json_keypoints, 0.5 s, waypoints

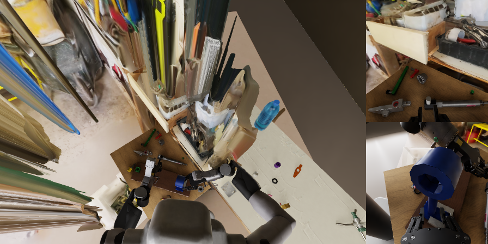R 286 8 7, -22 83 -50, 97 25 0, 32. L 412 172 12, 85 -14 -50, -20 -98 -6, 24. Camera 37 12 1202, 47 2 -88, 5 -100 1
{"right": {"points": [312.3, -92.4, 68.0, 260.5, 1.1, 7.5, 311.1, 14.4, 7.4]}, "left": {"points": [309.1, 188.9, 71.5, 407.3, 150.3, 10.4, 415.9, 193.0, 12.9]}}

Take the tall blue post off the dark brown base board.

{"right": {"points": [310.8, -83.2, 63.1, 260.4, 11.4, 3.5, 310.2, 24.0, 3.5]}, "left": {"points": [309.4, 189.4, 72.6, 407.3, 151.1, 10.7, 415.8, 193.1, 13.1]}}
